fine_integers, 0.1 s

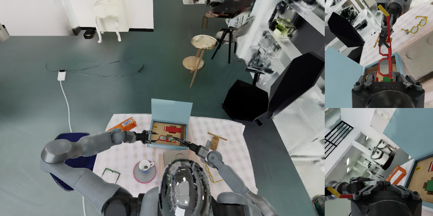R 473 -25 216, 51 86 -5, 43 -31 -85, 5. L 475 94 211, 29 -82 -49, -81 6 -58, 41. Camera -114 61 1258, 63 0 -78, 2 -100 1
47306,-2496,21606,-16859,-189,-8349,481,47466,9420,21122,13987,-20917,14245,4127

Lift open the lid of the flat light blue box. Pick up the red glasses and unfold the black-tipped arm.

47271,-2602,21542,-16832,549,-7867,0,44928,8742,20700,13855,-21398,16450,0
